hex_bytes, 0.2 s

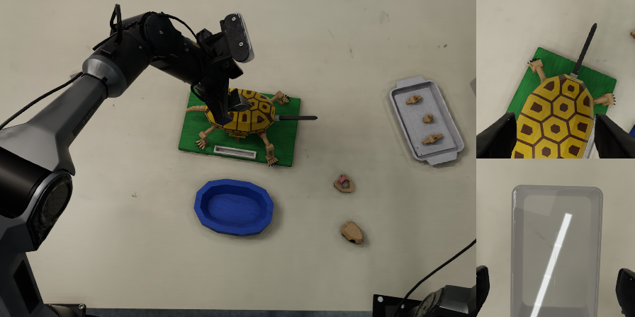R 515 773 396, -9 96 27, 97 2 26, 99. L -7 716 371, 56 82 8, 22 -5 -97, 59. Camera 865, -1 94 33, 100 1 0

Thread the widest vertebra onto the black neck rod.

7FC8017FC800800800000800800800800800800667
